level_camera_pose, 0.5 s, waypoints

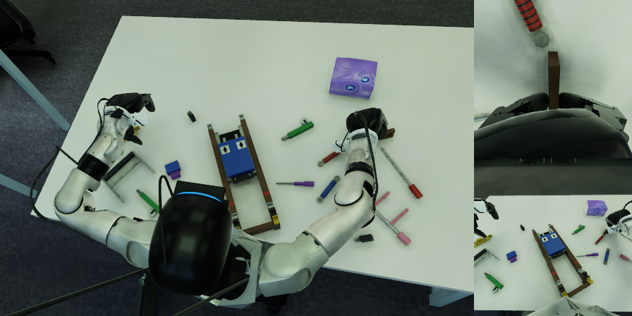R 237 876 488, 26 96 5, -18 -1 98, 9, tips -27 80 125, -26 96 121, -56 44 53. L -345 759 503, 28 96 -6, 22 0 98, 87, tips 33 32 121, 36 135 123, 53 40 49. Camera 902, -12 88 45, 99 14 0
R559719372526596505482499598009t500500500i500500500m500500500 L414690376528596494522500598087t500500500i500500500m500500500

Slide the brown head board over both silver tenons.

R555710371514599506478497597000 L424685373545589495529490595038t495519502i497483502
